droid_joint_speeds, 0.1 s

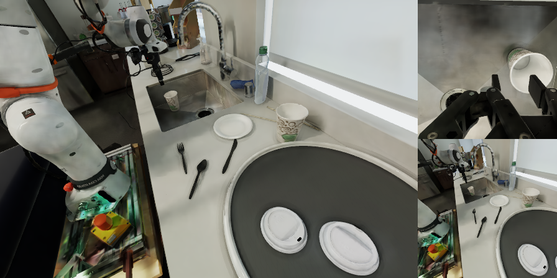R joints 23 18 32 -118 -12 136 62, 342 490 64, -1 6 -100, 0 100 6, 39. Camera 276 -495 435, 20 71 -67, 91 -39 -15

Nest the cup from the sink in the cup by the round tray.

[0.32, 0.50, -0.24, 0.46, -0.24, 0.02, 0.12, 0.56]
